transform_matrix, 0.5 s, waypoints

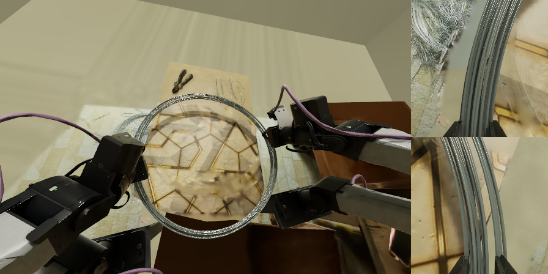R 250 -254 74, 52 6 -85, 12 -99 0, 16. L 218 230 76, 55 4 -83, 11 -99 2, 16. Camera 60 79 504, 44 -19 -88, -21 -97 11
right matrix: 0.844 0.116 0.523 0.250 0.097 -0.993 0.063 -0.254 0.527 -0.003 -0.850 0.074; gripper: 0.016
left matrix: 0.828 0.107 0.551 0.218 0.099 -0.994 0.043 0.230 0.552 0.019 -0.834 0.076; gripper: 0.016

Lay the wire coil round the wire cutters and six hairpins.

right matrix: 0.829 0.101 0.550 0.437 0.073 -0.995 0.073 -0.303 0.555 -0.020 -0.832 0.090; gripper: 0.000
left matrix: 0.823 0.082 0.561 0.402 0.089 -0.996 0.015 0.173 0.560 0.037 -0.827 0.094; gripper: 0.000
